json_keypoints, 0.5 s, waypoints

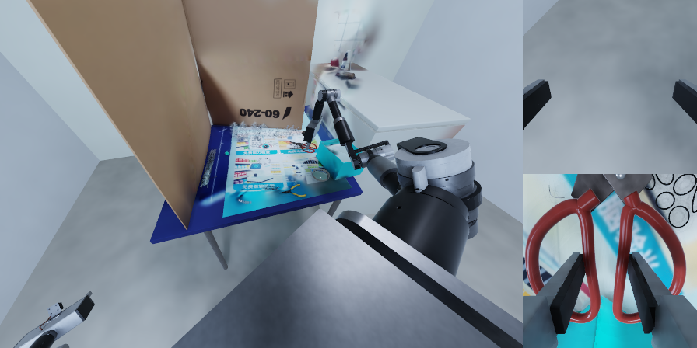R 556 -796 53, 1 1 -100, 34 -94 0, 26. L 647 416 -130, 74 1 -67, 0 -100 -2, 82. Base. Head -40 45. Camera 125 -52 657, 53 -46 -72, -65 -76 0
{"right": {"points": [555.0, -796.4, 173.3, 548.4, -773.7, 53.4, 564.0, -817.5, 53.2]}, "left": {"points": [557.9, 414.4, -49.4, 646.7, 365.2, -131.2, 646.8, 467.0, -128.9]}, "base": [0.0, 0.0, 0.000], "head": [-0.698, 0.784]}

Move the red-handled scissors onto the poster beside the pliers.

{"right": {"points": [527.7, -743.8, 203.9, 523.2, -727.8, 83.9, 534.5, -760.0, 84.0]}, "base": [-0.1, 0.0, 0.000], "head": [-0.696, 0.784]}
